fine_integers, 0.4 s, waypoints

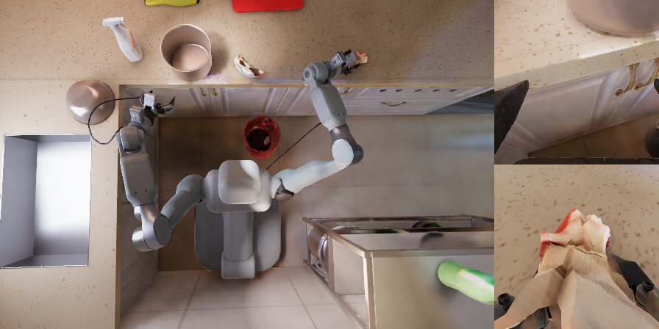R 583 -569 815, 39 -82 -43, -90 -43 0, 42. L 424 321 840, 79 -24 -57, -29 -96 1, 101. Camera 20 8 1942, 8 -4 -100, -3 -100 4
58306,-56851,81499,19109,-12038,12127,4227,42432,32118,83954,26324,-3793,13789,10140

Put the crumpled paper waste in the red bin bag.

58307,-57091,83884,19102,-12048,12128,3518,42432,32117,83954,26324,-3793,13790,10140
